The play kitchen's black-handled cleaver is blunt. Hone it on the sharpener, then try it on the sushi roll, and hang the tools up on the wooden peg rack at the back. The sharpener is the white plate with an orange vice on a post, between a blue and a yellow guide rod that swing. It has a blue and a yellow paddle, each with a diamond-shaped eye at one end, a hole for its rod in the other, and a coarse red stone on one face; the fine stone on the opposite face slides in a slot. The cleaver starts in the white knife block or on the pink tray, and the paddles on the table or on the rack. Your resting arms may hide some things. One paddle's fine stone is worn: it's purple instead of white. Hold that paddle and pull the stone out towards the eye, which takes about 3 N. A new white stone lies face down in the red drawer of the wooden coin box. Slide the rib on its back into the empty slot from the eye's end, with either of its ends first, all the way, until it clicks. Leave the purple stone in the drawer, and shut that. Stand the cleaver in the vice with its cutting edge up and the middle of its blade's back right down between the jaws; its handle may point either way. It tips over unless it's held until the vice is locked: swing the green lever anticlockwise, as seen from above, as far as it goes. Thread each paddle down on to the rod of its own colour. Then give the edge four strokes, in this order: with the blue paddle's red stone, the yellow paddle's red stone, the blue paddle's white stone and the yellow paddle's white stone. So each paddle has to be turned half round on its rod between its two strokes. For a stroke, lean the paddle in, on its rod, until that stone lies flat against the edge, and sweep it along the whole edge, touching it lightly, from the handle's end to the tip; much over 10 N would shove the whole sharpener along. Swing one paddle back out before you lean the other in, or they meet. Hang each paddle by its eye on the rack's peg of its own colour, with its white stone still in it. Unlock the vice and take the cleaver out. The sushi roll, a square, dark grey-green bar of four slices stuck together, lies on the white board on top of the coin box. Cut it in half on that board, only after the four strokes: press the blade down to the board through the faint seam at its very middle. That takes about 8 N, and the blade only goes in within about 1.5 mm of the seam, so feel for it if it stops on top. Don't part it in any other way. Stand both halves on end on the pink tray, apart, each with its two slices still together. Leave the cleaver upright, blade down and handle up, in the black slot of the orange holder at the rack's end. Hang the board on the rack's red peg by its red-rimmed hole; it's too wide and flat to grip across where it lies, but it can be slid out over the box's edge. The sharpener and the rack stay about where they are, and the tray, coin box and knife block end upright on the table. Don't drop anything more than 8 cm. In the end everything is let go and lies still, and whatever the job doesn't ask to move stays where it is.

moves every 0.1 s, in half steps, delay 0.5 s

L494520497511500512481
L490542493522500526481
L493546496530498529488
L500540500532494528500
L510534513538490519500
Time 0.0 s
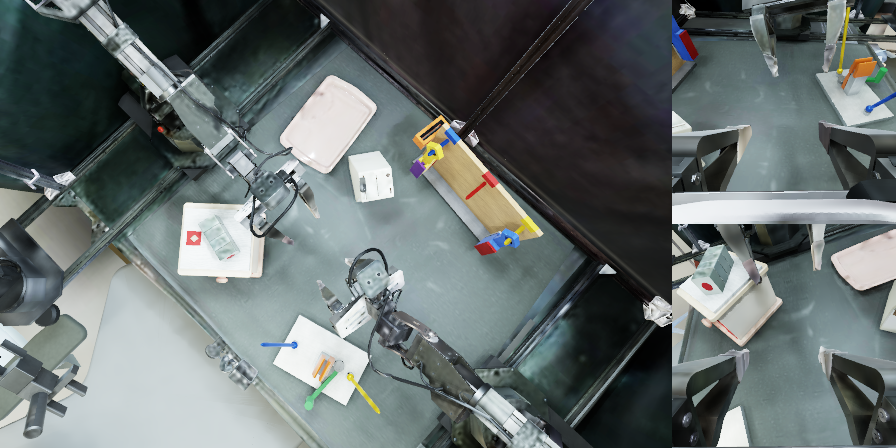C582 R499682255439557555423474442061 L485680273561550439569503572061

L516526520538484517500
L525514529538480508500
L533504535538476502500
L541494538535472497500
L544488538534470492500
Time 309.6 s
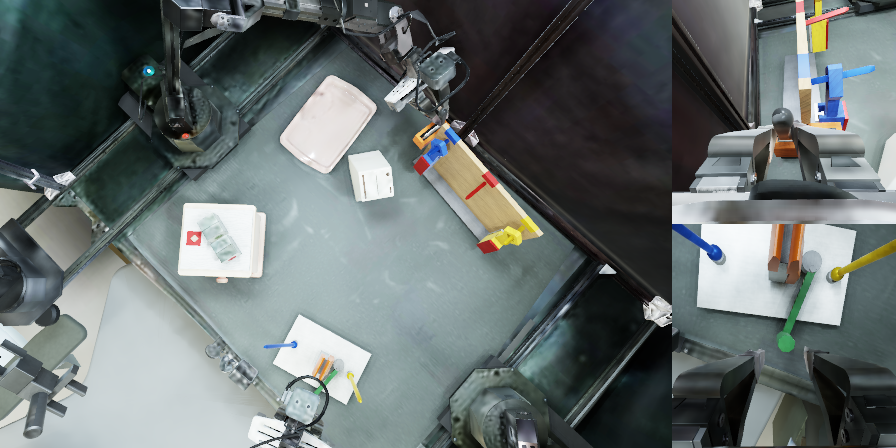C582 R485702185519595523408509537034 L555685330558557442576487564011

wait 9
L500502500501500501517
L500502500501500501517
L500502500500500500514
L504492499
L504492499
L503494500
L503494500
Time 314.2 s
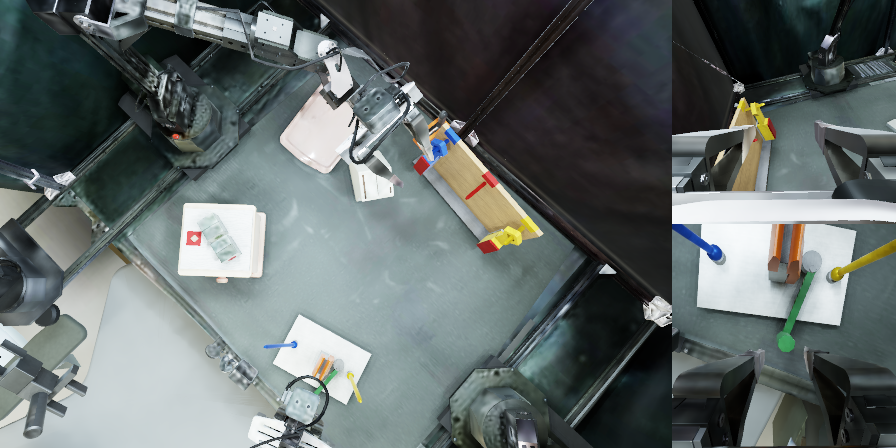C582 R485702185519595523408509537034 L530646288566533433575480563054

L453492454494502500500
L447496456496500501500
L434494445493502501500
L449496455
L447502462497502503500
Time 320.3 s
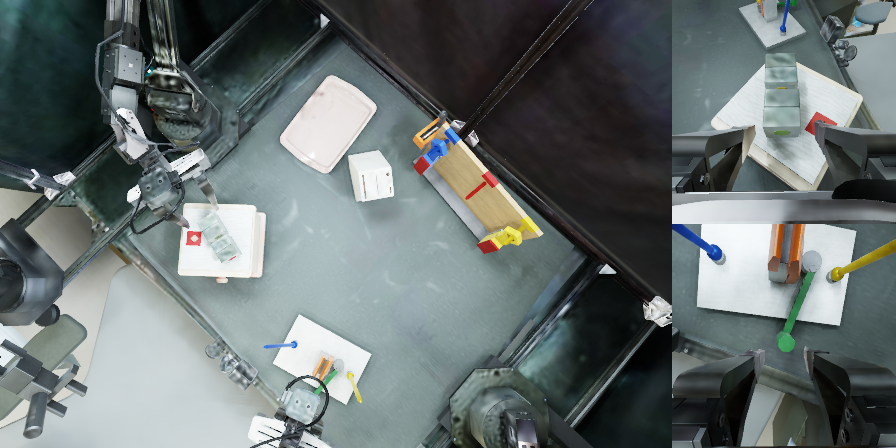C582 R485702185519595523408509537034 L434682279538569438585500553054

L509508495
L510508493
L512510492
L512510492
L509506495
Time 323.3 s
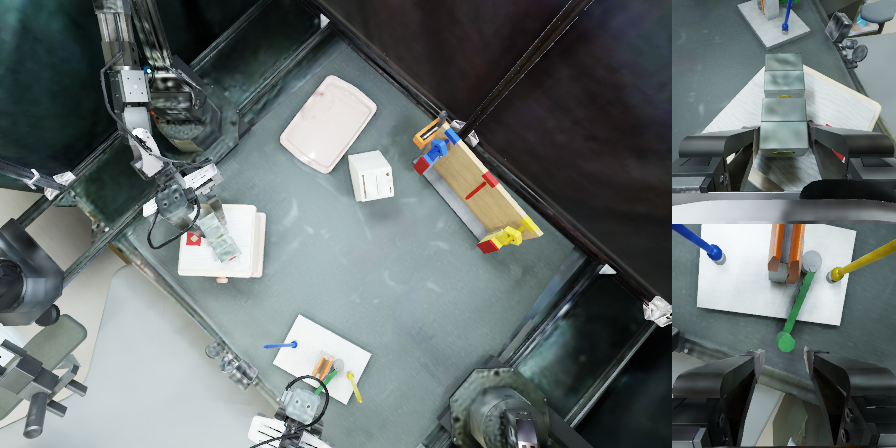C582 R485702185519595523408509537034 L438688275539569439584500554037

L522454564528506512500
L526470574532504514500
L517482553522502512500
L523492547522504512500
L530500552529510511500
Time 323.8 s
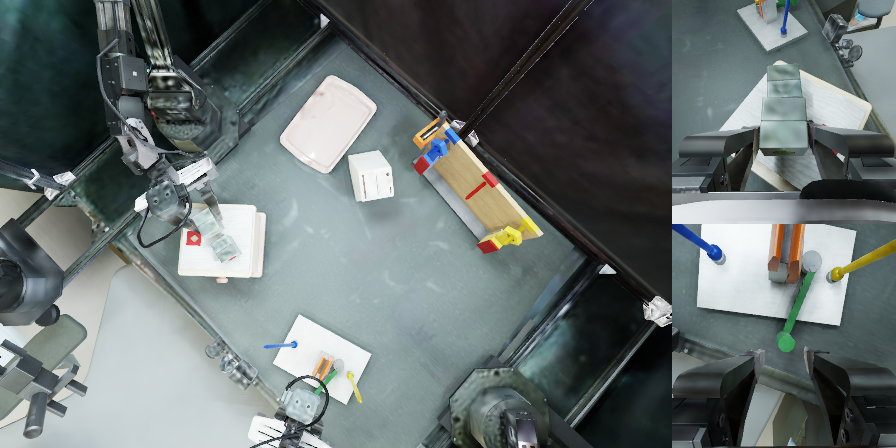C582 R485702185519595523408509537034 L438681277537572442587496550037

L545510559536508512500
L548516559538508514500
L550520552539510512500
L551522551539510512500
L554524548539510510500
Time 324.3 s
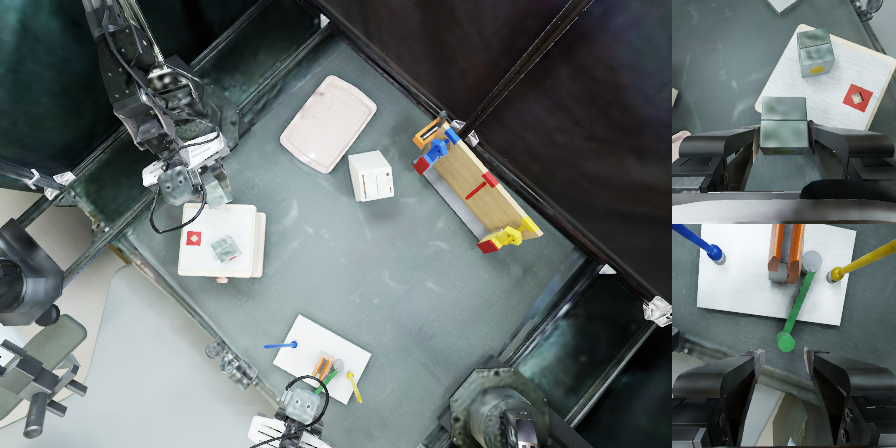C582 R485702185519595523408509537034 L443678291529586459590489541037

L557526551539510510500
L558528550539512510500
L560528548539512510500
L558530550541512508500
L560528551541512508500
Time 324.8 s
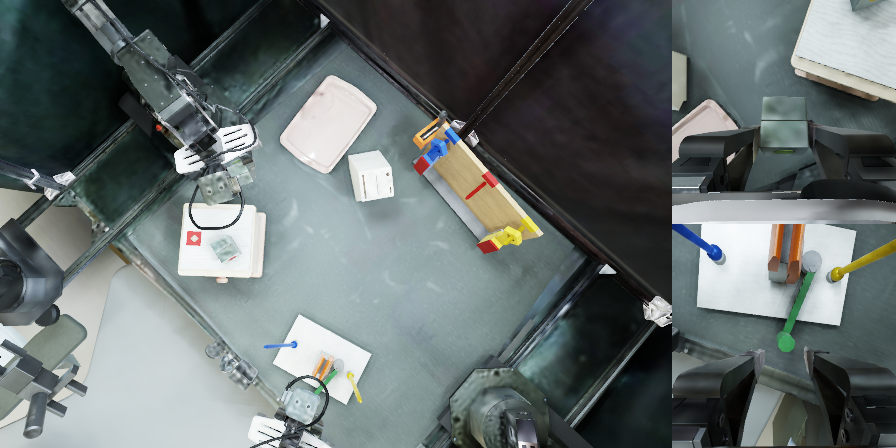C582 R485702185519595523408509537034 L454683304519597487595485528037

L560528551541512508500
L562528551541512508500
L560530551541514508500
L561530552541514508500
L559528554541514508500
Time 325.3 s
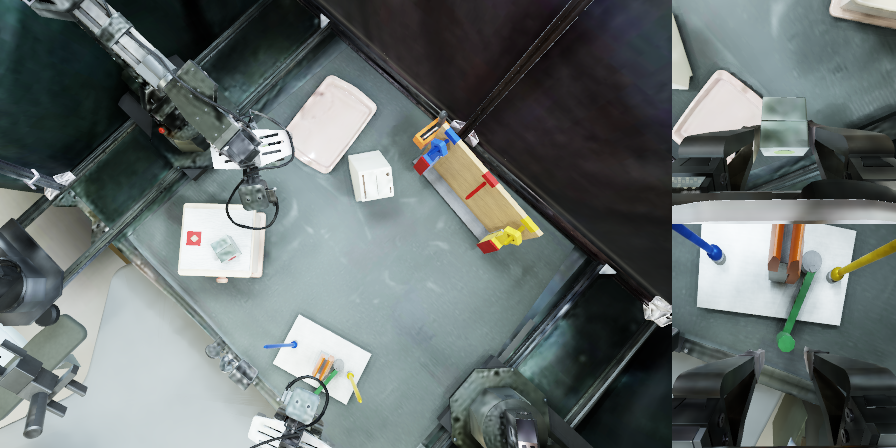C582 R485702185519595523408509537034 L466691315512598518598486513037

L558526552541512508500
L540516536527508505500
L533516529520506503500
L529520528518504502500
L528522526517504503500
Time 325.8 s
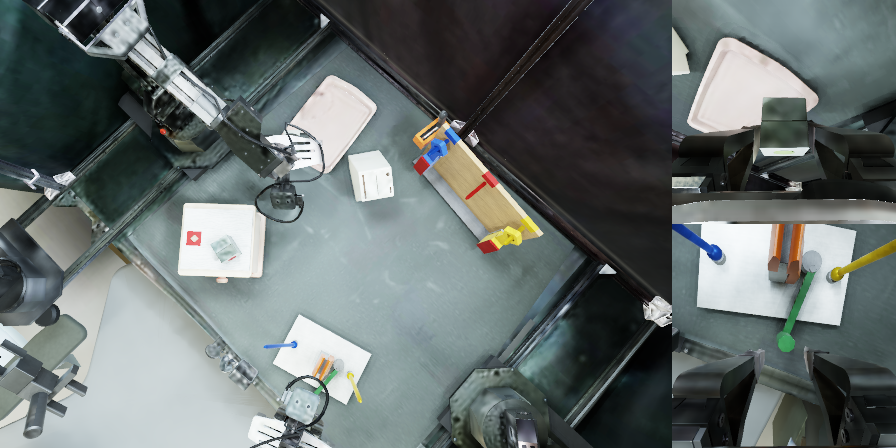C582 R485702185519595523408509537034 L479700327509586550600492496037

L523516522513502502500
L517514515507500499500
L510514510
L506512506
L503512506501496499500
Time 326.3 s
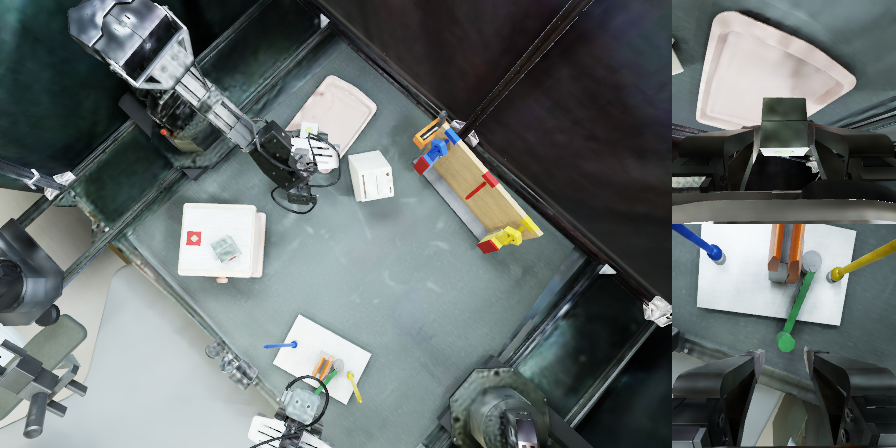C582 R485702185519595523408509537034 L486706333509575565599498488037

L501510507
L501512507
L504508504
L503502506
L503496506
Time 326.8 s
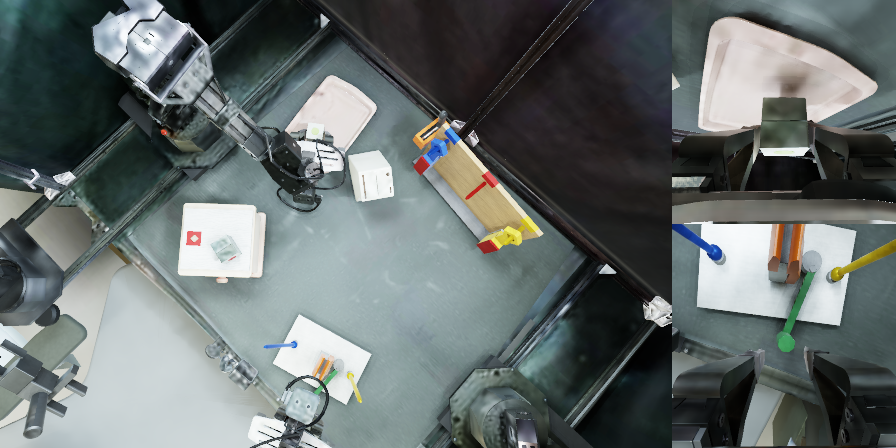C582 R485702185519595523408509537034 L488709334510573568599499486037

L501494507
L501494507
L503494506
L501494504
L500494503
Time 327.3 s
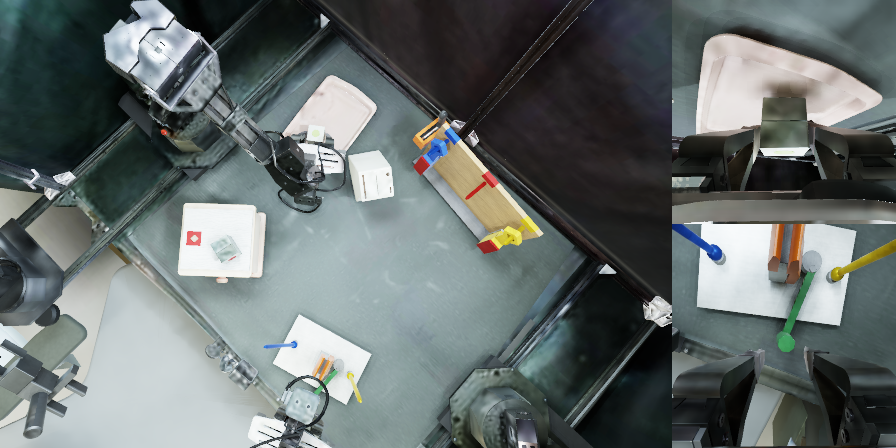C582 R485702185519595523408509537034 L488712334510572569599500486037

L501494499
L500496500
hold
hold
hold
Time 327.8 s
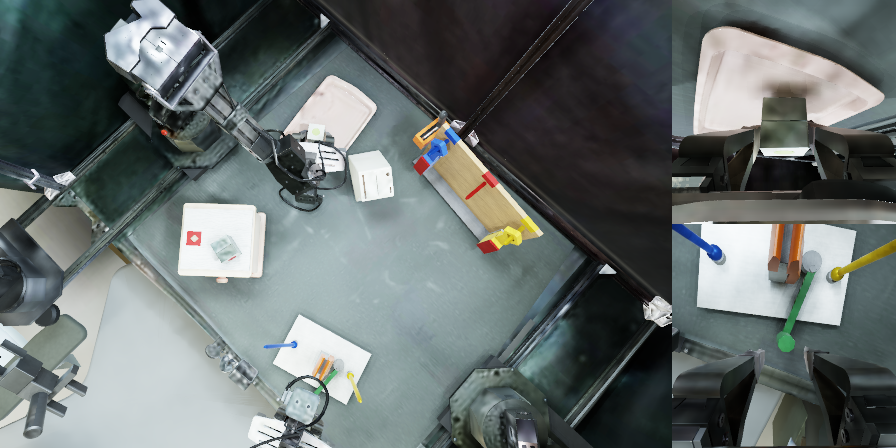C582 R485702185519595523408509537034 L489712335509572569599499488037

hold
hold
L500506500
L500512500503498500500
L499514501
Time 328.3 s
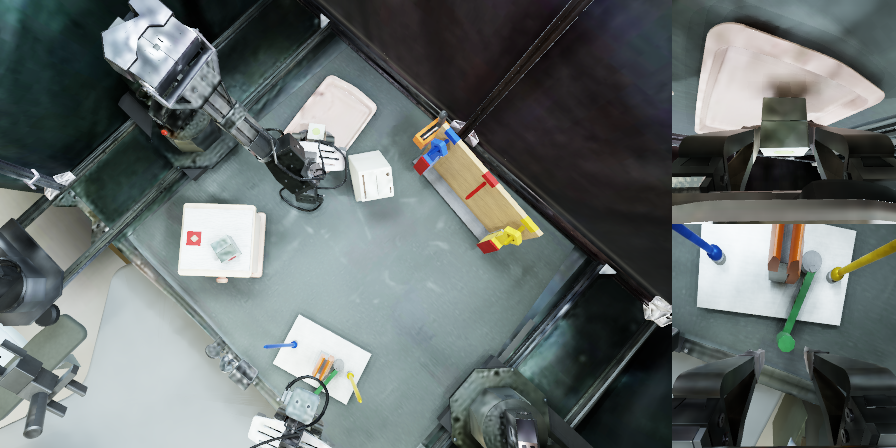C582 R485702185519595523408509537034 L489712335509572568599498488037

L499518501
L500516500
L500516500
L499514499
L500516500
L500516500
L500512500
L500510500
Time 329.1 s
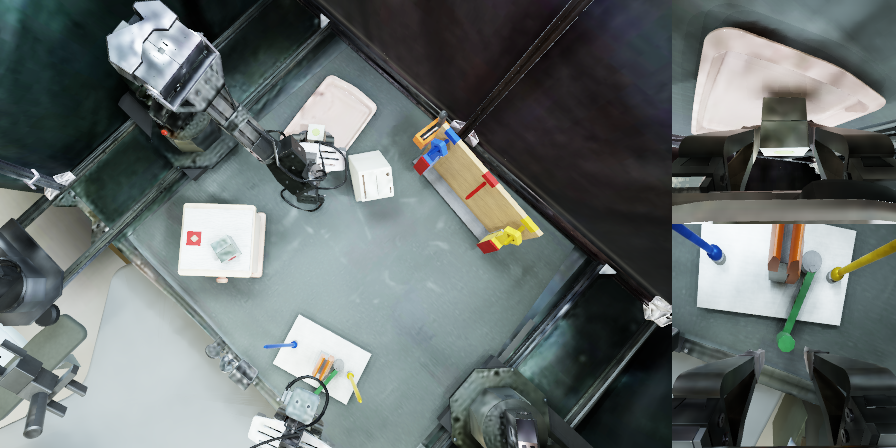C582 R485702185519595523408509537034 L489713335509572569599498490037

L499508501
L499508501
L497508500
L500500500500500500500
hold
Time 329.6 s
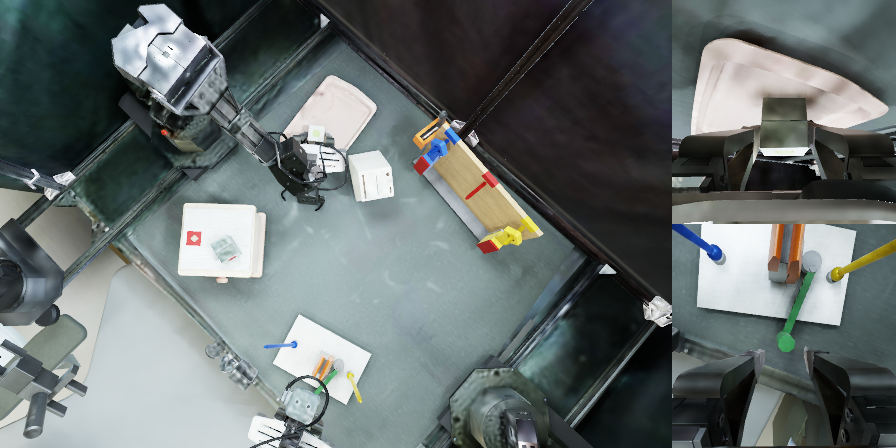C582 R485702185519595523408509537034 L489715335509572569599498490037

hold
hold
L500500500500500500519
L500500500500500500519
L500500500500500500513
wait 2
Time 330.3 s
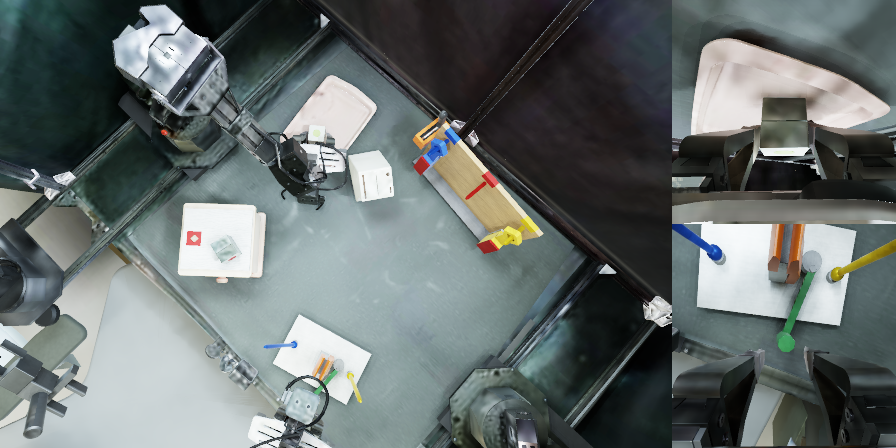C582 R485702185519595523408509537034 L489715335509571569599498489037

hold
hold
L498478480
L495456460
L497430456
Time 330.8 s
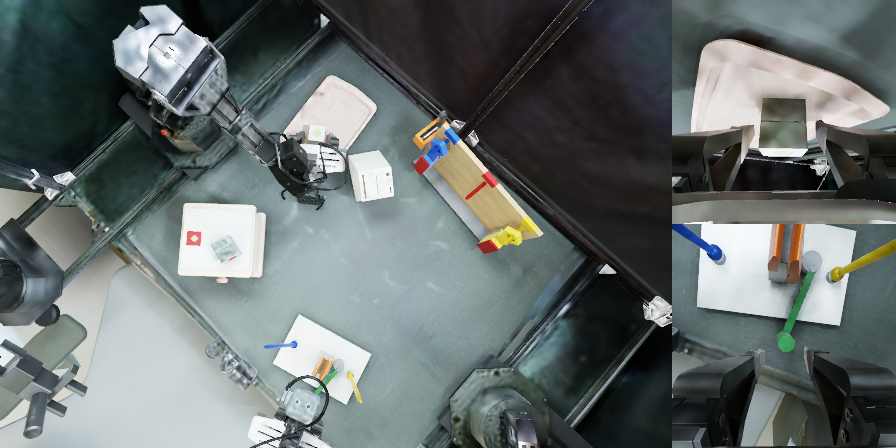C582 R485702185519595523408509537034 L489715335509572569599498489056

L500418459
L491418464490500496500
L481422463482496495500
L463442458469492491500
L453460454461490490500
L445474453456490489500
L439480456456488489500
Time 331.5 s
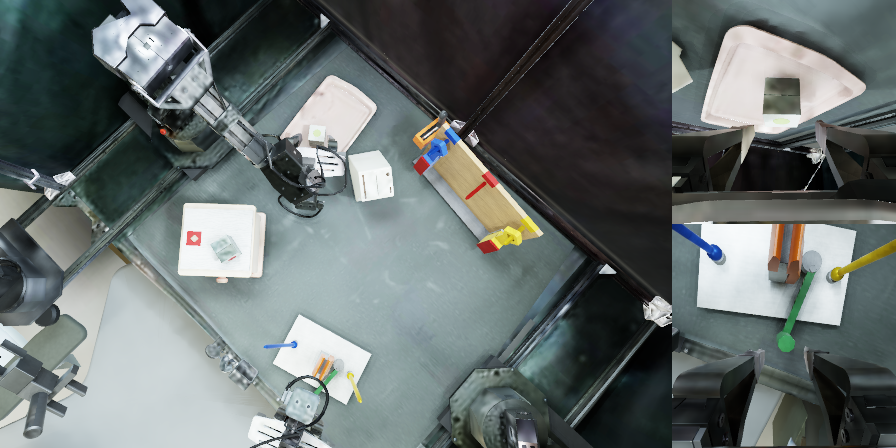C582 R485702185519595523408509537034 L488704330508572569600498491056

L438482455456486489500
L438484455455486490500
L438486455455488490500
L439484453455488490500
L440484455456488489500
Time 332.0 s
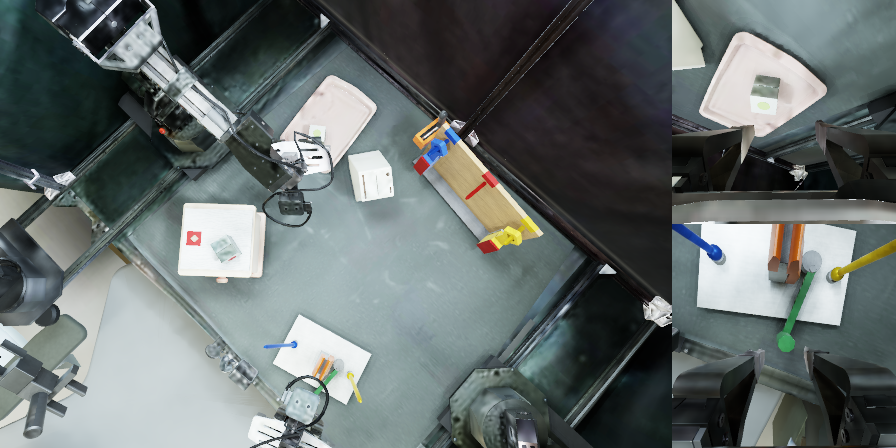C582 R485702185519595523408509537034 L479694322508586550600490501056

L439484453455488490500
L440486452455488490500
L440486452455488490500
L442488448456488492500
L445488445456488492500
